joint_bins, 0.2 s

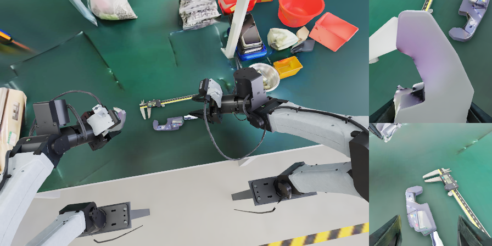R joints 24 82 35 15 -42 -22, 285 -59 136, 30 87 -38, 94 -33 -1, 52. L joints -3 66 40 -31 30 59, 274 213 116, 45 -52 -73, -88 -40 -26, 54. Camera -4 5 700, 39 -4 -92, -16 -99 -3

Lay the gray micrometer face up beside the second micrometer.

121 141 110 196 102 152 136 114 124 109 176 158 100 36
